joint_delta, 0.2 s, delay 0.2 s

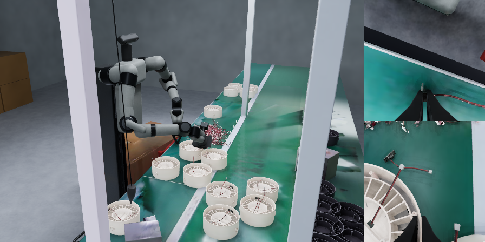R joints -10 26 -26 -101 -17 15 -75, 444 -7 66, -8 70 -71, 99 10 -1, 4. L joints -7 65 -54 -135 -67 -10 -74, 243 105 18, 0 -1 -100, -36 93 -1, 4. Camera 892 -1665 845, -31 89 -34, 94 33 0

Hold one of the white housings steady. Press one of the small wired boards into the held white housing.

R500500500500500500500496 L386447495483594387413497
